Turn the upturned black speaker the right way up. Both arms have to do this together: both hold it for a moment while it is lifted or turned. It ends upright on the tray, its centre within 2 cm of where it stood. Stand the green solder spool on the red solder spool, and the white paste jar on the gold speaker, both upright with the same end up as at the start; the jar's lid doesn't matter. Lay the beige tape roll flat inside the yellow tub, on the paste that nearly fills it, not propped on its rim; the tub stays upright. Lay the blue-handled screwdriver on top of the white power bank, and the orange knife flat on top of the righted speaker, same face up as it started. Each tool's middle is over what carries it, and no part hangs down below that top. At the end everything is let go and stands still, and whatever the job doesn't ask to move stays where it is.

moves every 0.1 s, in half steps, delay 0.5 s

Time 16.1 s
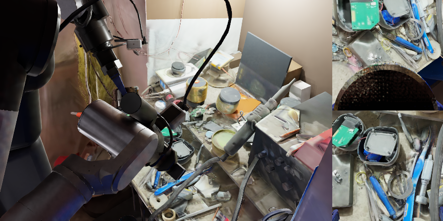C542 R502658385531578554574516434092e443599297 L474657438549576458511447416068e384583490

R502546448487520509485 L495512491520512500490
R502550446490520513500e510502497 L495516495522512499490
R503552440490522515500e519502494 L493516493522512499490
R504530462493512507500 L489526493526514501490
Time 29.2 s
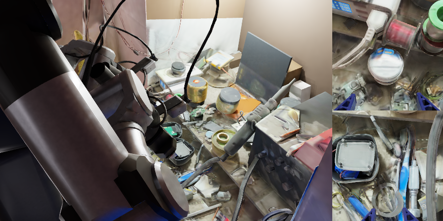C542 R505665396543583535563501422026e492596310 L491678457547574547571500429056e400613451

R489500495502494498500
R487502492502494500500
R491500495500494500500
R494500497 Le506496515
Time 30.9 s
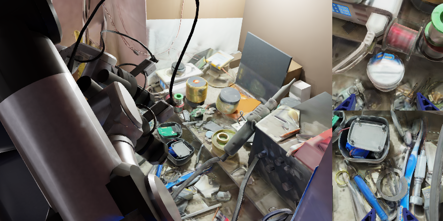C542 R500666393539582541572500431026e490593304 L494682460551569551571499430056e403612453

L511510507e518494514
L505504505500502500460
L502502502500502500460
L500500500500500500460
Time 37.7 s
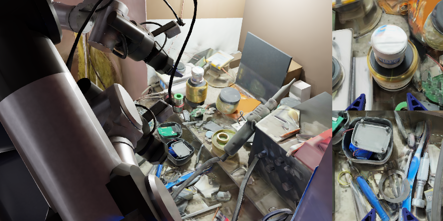C542 R500667393539581545576500435026e490592303 L508653466567569529539501408039e406601474

R496512496500490496500 L454506495500510504500
R496512496500490496500 L456508495500510502500
R496514502501484494500 L442512493500514502500
R493520495501482494500 L424522495499516506500
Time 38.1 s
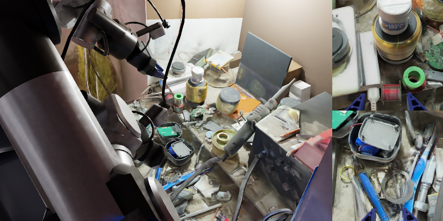C542 R498669393537579550582498443026e490591301 L498655466568570522530501405039e394598479

R496510498500490496500 L456510495500510504500
R498512496500490496500 L456514495500510504500e462482500
R496514500503484494500 L445518490500514504500e452472498
R495518495501482494500 L426526493499514506500
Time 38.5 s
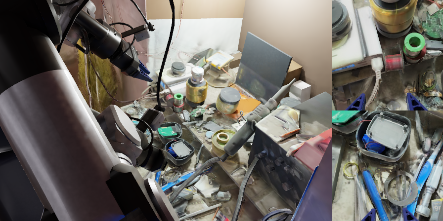C542 R497671393534577554587496451026e490589299 L486657465568572515521501402039e384592482

R496512496500490496500 L458514497500510502500
R498512498500490496500 L456518495500510502500
R496514500503484494500 L445524492500512502500
R496518498503482494500 L426536491501514506500
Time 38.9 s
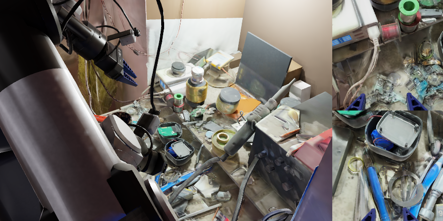C542 R496674393531574559592493460026e490588298 L476661463567574509512501401039e375586484

R498512496500490496500 L454522495502508504500
R496512496500490496500 L456522497500508504500
R494514499501484494500 L447526492500512504500
R495518495501484494500 L434532494501512506500
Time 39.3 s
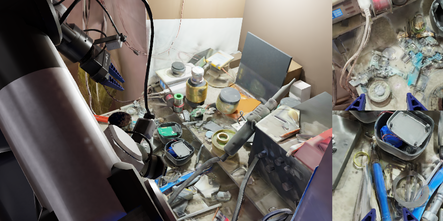C542 R495676393527572563595491470026e490587297 L466664461567575503503501400039e368581485

R498512498500490496500e493502495 L454522495500508504500
R502506496 L462518498500508504500
L466516498500508502500
L466516498502506504500
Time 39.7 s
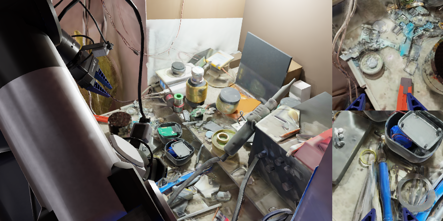C542 R494678393523571567597488479026e490587297 L455669459565576497495501400039e363576484

L472514501502506502500
L478510499
L482510502500504502500
L488506503
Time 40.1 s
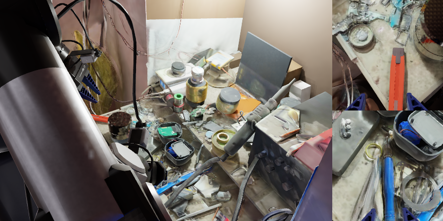C542 R493680393521570568598486484026e490587296 L447673458563577493489500401039e359573483

L488506503
L488506503502502502500
L492504501
L490504501500502500500
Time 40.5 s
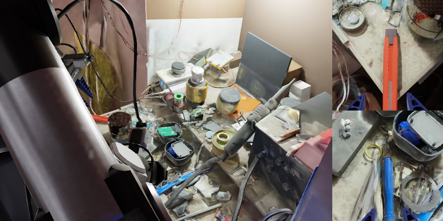C542 R494680393521570568598486484026e490587296 L443675457562578491485500401039e358572483

L492504501
L497502506
L502500504
hold
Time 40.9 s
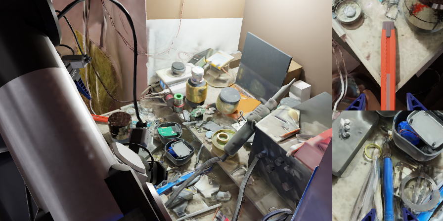C542 R494680393521570568598486484026e490587296 L441676457561579490484500401039e357571482

hold
hold
hold
hold
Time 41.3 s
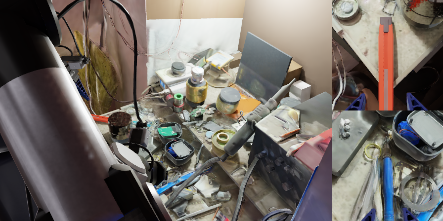C542 R494680393521570568598486484026e490588298 L439677457561579489483500401039e358573482

hold
R506520521 L518522498500502500500
R511538540 L535546494
R511542542 L539552492500504500500
R510538533 L533548494
R507530525 L527538495
R508526521 L523530493
R504520515 L515522496
R503514510 L510514497
R500506504500498500474 L504508496500500502462
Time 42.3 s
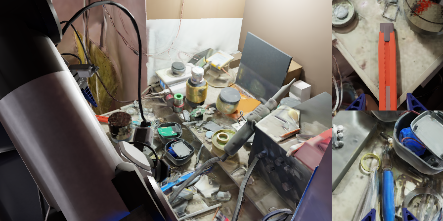C542 R496687401521570568598486483026e490593304 L447686456561579489482500402039e363580482

R498502500500498500474 L500504496500500500462
R498502498500500500487 L498500498500500500475
R498502498500500500488 L498500498500500500483
R498502498500500500488 L500500500500500500483
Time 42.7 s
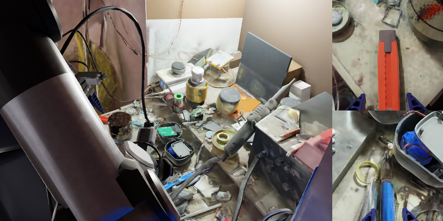C542 R497691404522570568598486483026e490596308 L450690456561579489481500402039e367585481

R498502498500500500488 L500500500500500500483
R498466496 L498480502
R497430494 L498458502
R498406514 L500446502
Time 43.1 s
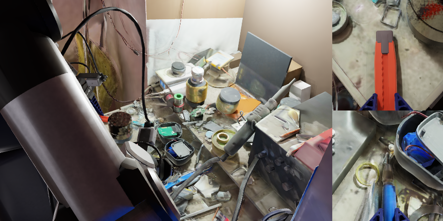C542 R497691405521570568598486484013e490596308 L450691455561579489482500402017e367585481

R497404530502496502490 L502444500
R498430552504494504490 L502452502
R500456568504494502490e528500539 L502460500
R502470573502494502490e522508549 L500464500
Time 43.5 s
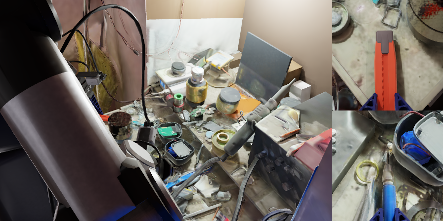C542 R497685403522571567598486483013e492593307 L450687456560579489482500402017e366583482

R504478549 L500478500
R509482547502496500490 L506478497
R503486559500494502490 L513472493
R507478577502492502490 L517466490
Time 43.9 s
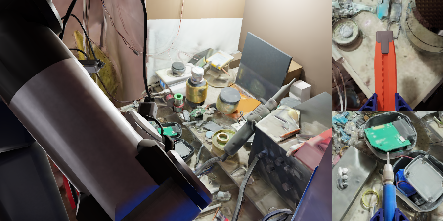C542 R497672411518571568598489486013e500588309 L450678456561579489482500402017e365576486

R506486551 L511476491
R506484549500496500490 L518486486
R501486561500496502490 L526488481498502498490
R505478577502494502490e511500562 L535484472e507526491
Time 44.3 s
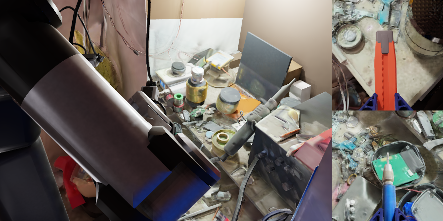C542 R497668423514571569599491489013e504588318 L451673456561579489482500402017e365573487

R506486549 L522490480498500498490e501520490
R510484554502496500490 L526492481
R507488563502494502490 L527494477500500496490
R507480577502494502490 L534492468
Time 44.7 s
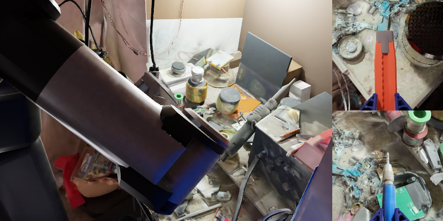C542 R497666434510571570599493492013e507588328 L454669453561578488481500402017e367574488

R508490549 L521496476
R510492552502496500490 L523494476
R511496560502494502490 L526496471498500498490
R514490572502494502490 L530494465
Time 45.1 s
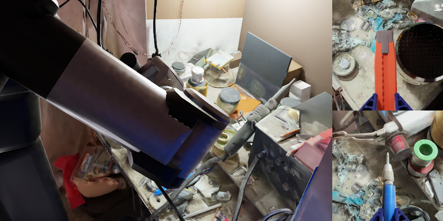C542 R498663446506571570600496496013e509587339 L460668449562577488481500402017e369578487

R514494550 L519498478
R513496540500498500490 L516498482
R510500537 L514500482
R509498539500496500490 L514498482500500498490
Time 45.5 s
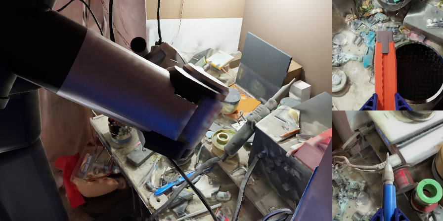C542 R499662458502571571600498499013e510584350 L465667445563577488482500402017e371583485

R509500529 L512500487
R509498523e492500519 L509500489
R504498519e492502513 L507500491
R502498516502500502490 L507500493
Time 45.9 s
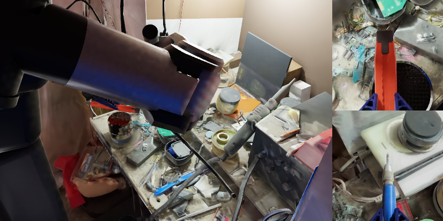C542 R501661466500571570600499501013e510581359 L468667441564576488482500402017e374587483

R504498515 L505500495
R505498513 L505500495
R503498512 L505500493
R503498512500498500490 L505500493498500498490
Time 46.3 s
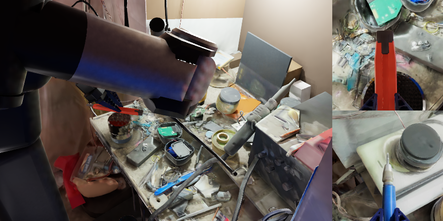C542 R502661472499571570600500502013e508580365 L470666438564576488482500402017e375590482

R501498510 L503500494
R503498506
hold
hold
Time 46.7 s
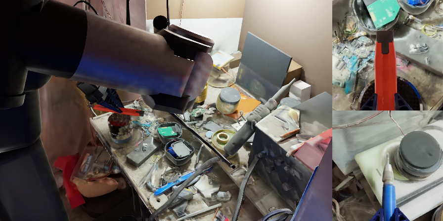C542 R503661474498571570600500502013e507579367 L471666437564576488482500402017e376591481

hold
hold
hold
hold
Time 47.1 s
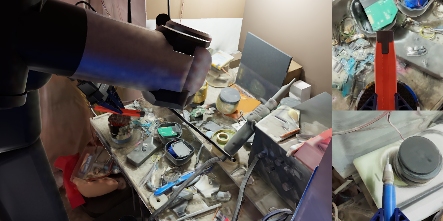C542 R503661476498571570600501503013e506579370 L471666437565575488482500402017e376592480

hold
R498508516 L502520500
R496516534 L504540500
R499522528 L500538502
R505524513 L498524502
R506522501 L500510500
R502518498 L500504498
R502510498500500500514 L500500498500502500519
R500504498500500500514 L500500500500502500519
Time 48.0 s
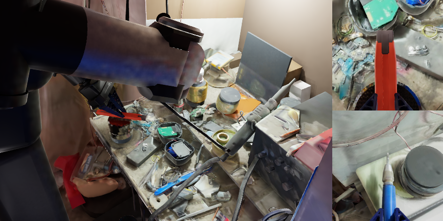C542 R501663481497571571600501504013e503579373 L472672437565575488482500402017e377593479

R500502498500500500512 L500500502502500500517
hold
hold
hold
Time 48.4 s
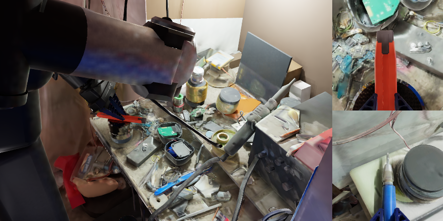C542 R502667481497571571600500504014e501580376 L472673437565575487482499402019e377594478

hold
R502478486 L484480502
R503456476 L467460506
R501438470 L460450511
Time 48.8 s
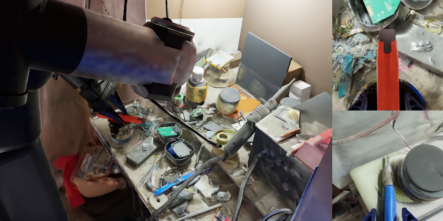C542 R502667481497571571600500504025e501580375 L472673437565575488482500402036e376593479

R494434469 L461448509
R497430459 L459440509
R495426453 L456432511
R497452473 L475456507
R495482495 L494486503
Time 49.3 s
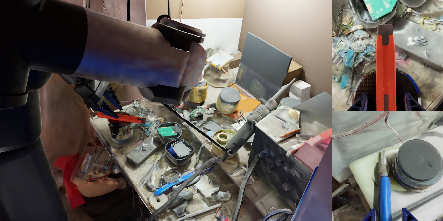C542 R503660476498571570600500503025e507577369 L467667438565575488481500402036e372588481

R498498502
L502500504
L502500504
L502500504
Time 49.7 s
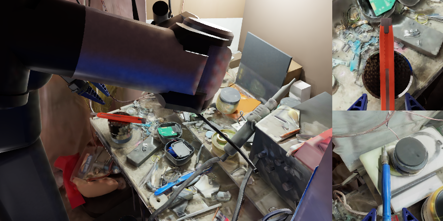C542 R503649469498571570600500503025e514573360 L459657439565575488481500402036e366580484

hold
hold
hold
hold
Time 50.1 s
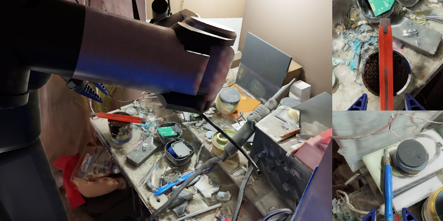C542 R503648468497571571600500504025e514572359 L459656439565575488481500402036e366579485

hold
hold
hold
hold
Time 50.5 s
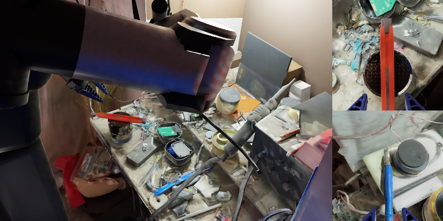C542 R503648468497571571600500504025e514572360 L459656439565575488481500402036e366579485

hold
hold
hold
hold
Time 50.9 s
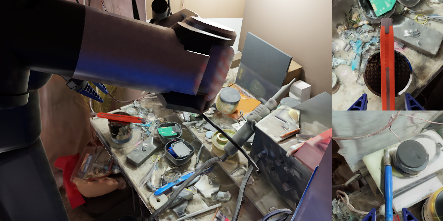C542 R503648468497571571600500504025e514572360 L459656439565575488481500402036e366579485

done
